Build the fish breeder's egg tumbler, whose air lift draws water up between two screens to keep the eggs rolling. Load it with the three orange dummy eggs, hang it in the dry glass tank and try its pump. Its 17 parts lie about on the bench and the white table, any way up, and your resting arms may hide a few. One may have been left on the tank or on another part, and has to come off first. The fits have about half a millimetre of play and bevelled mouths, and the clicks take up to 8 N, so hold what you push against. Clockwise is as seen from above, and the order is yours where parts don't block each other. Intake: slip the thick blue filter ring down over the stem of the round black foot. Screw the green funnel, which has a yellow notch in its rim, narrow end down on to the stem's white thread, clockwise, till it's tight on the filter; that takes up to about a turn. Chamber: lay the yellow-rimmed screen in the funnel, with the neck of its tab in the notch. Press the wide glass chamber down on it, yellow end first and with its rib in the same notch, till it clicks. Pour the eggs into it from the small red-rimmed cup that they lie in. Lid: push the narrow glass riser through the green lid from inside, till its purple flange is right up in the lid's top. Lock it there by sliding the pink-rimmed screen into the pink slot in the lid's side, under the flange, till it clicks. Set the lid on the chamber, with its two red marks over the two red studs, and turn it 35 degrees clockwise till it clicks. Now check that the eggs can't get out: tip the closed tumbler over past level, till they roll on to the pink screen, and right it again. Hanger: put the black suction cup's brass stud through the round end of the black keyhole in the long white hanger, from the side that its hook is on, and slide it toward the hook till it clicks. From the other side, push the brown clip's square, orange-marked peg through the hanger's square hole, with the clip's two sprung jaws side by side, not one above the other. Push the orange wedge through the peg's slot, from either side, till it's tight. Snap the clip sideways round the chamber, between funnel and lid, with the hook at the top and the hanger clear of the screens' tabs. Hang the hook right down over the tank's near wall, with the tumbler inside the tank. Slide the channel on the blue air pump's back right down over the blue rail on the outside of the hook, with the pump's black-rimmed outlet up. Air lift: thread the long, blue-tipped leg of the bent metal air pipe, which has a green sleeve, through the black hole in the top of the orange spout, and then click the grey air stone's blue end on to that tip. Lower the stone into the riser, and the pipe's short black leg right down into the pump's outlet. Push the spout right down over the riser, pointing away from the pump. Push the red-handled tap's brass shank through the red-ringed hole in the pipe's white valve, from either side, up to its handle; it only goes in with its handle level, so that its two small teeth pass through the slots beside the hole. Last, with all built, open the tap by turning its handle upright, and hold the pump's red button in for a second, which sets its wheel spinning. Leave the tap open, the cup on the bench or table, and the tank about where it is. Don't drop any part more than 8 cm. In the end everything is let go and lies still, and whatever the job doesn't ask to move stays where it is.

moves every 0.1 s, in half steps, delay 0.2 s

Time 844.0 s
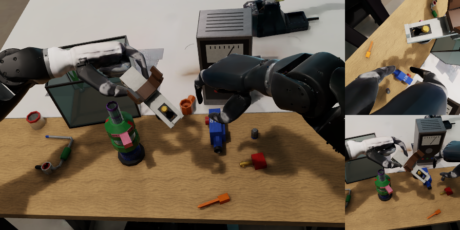C550 R499622349450586501450469581025e570611288 L466613359569539439571475566031e374623333

R508524451487508498500
R510538445485512497500
R508538446485512497500e504528473
R510552459485512497500e478576475
R505564466483512502500e459600474
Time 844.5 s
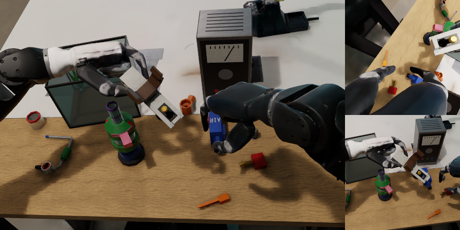C550 R501628336453588497457480588025e571615282 L466613359569539439571475566031e374623333

R496566466482510505500
R496568475484510504500
R501572486485510501500
R505568488485510501500
R506570495487508500500
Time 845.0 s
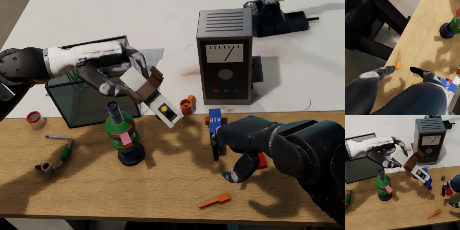C550 R503642331453588492466490593025e566630276 L466613359569539439571475566031e374623333

R508570503488508499500
R506566503488508499500
R505556506491506500500
R504546507493504499500
R502538508495504498500
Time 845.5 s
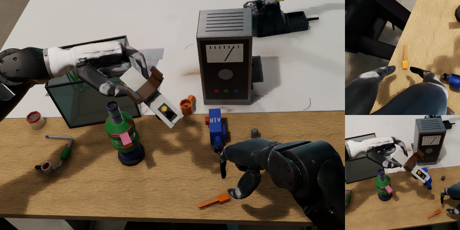C550 R505657332453587487472499596025e563636271 L466613359569539439571475566031e374623333

R499530507
R501524506498502501500
R502520504
R502516504497502499500
R500514504
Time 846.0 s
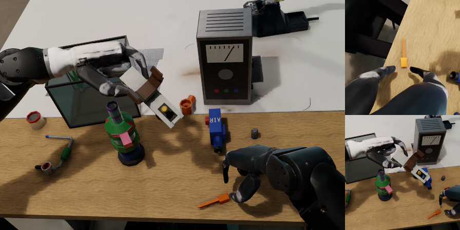C550 R506664334453587486475502597025e561639270 L466613359569539439571475566031e374623333

R498514505e486514499
R499514507e485516497
R496510502497500504500
R499506498
hold
